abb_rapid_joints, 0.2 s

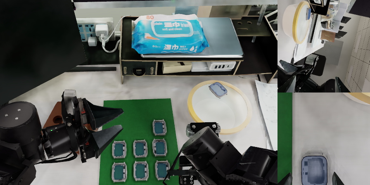R joints 41 86 44 -26 16 39, 260 -133 36, 42 2 -91, 0 -100 -3, 46. L joints -22 83 35 35 44 -88, 315 51 177, 38 -91 -17, 21 -9 97, 48. Camera 72 19 604, 59 -3 -80, -5 -100 0
T_ROB_R: MoveAbsJ [41.2,86.2,43.7,-26.1,15.9,39.4], vmax, fine, tool0;
T_ROB_R: g_MoveTo 46.1;
T_ROB_L: MoveAbsJ [-21.8,83.5,35.0,35.1,44.5,-87.6], vmax, fine, tool0;
T_ROB_L: g_MoveTo 47.8;

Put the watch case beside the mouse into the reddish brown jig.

T_ROB_R: MoveAbsJ [35.9,78.9,44.5,-30.5,9.5,37.3], vmax, fine, tool0;
T_ROB_R: g_MoveTo 45.1;
T_ROB_L: MoveAbsJ [-29.1,84.7,37.6,25.9,34.8,-79.7], vmax, fine, tool0;
T_ROB_L: g_MoveTo 48.3;
